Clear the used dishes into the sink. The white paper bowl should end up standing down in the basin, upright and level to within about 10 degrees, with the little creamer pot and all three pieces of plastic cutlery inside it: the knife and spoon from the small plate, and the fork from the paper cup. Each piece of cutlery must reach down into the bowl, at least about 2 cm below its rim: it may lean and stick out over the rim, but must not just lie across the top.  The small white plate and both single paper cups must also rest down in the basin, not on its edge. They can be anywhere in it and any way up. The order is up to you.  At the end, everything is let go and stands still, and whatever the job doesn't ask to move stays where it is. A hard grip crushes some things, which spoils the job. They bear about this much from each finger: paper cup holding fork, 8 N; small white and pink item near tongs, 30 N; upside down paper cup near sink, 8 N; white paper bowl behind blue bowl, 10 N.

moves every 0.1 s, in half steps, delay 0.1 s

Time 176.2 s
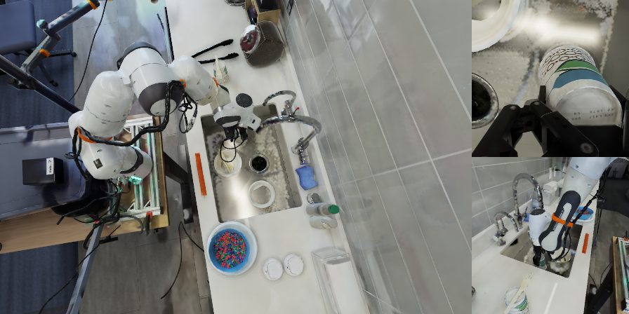C576 R505790358498600497471503596068e440633339

R515532507508500495500
R515528507508500495500
R515522507508500497500
R515518507508500497500
R515516507508500497500
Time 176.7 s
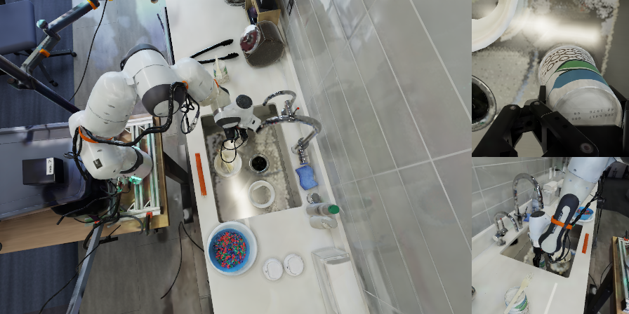C576 R505792358498600497471503596068e441635339

R513516507506500498500
R510516505
R506512504
R502508504
hold
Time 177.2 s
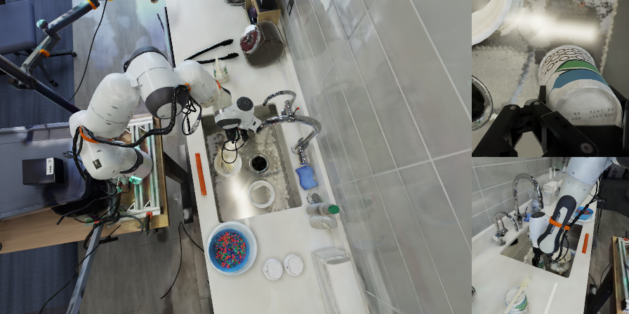C576 R507795359499600499471500596068e442637338

Re503498492
R500496500e501496492
R500496498
R500496496
R500496496
